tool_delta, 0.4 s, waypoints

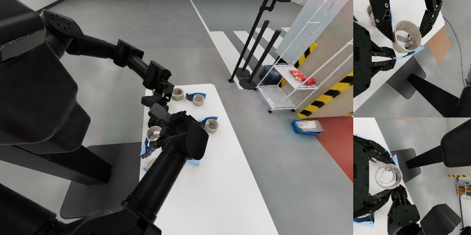R -110 553 300, -61 76 24, 35 -1 94, 83. L -132 604 359, -33 82 -47, -82 1 58, 2. Camera 717, 0 80 60, 100 0 0

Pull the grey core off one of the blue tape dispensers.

R435470452467498542459 L483525506518501473498
